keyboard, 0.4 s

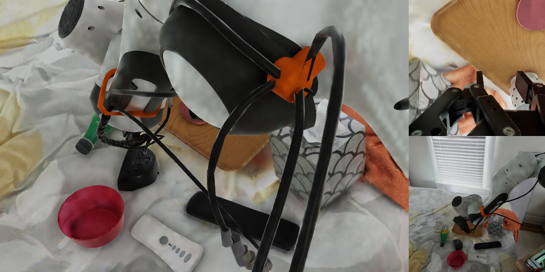R -116 760 656, 46 86 20, -23 -11 97, 44. Camera 862, -15 79 60, 98 18 0

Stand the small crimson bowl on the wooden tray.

> a76 r6 s76 k1 q1 j11
